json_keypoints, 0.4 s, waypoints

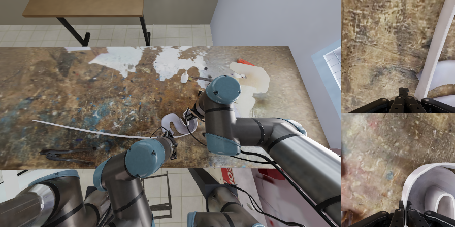R 436 -178 42, 0 0 -100, -42 91 0, 5. L 294 -62 43, 6 -25 -97, 97 23 0, 0. Camera 318 -43 565, 25 -1 -97, -1 -100 0
{"right": {"points": [435.2, -178.3, 162.5, 441.0, -189.1, 42.5, 430.5, -166.7, 42.5]}, "left": {"points": [287.0, -31.8, 158.7, 303.7, -59.6, 42.8, 284.0, -64.2, 42.8]}}

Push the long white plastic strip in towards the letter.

{"right": {"points": [435.6, -178.4, 163.0, 440.3, -187.0, 42.9, 431.8, -168.9, 43.0]}, "left": {"points": [314.0, -28.9, 157.7, 325.9, -59.0, 41.7, 306.0, -60.4, 41.8]}}
